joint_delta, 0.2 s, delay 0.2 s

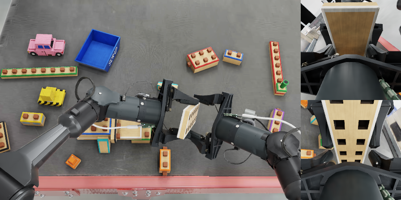R joints -4 63 -38 71 45 42, 286 -151 188, 59 64 -49, 76 -22 61, 76. L joints -32 105 -78 -87 55 -33, 273 -129 213, -6 -97 -25, -76 21 -62, 63. Camera -6 -4 840, 46 -5 -88, -4 -100 3

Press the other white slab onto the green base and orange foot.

R408443483442608547502 L500500500500500500459
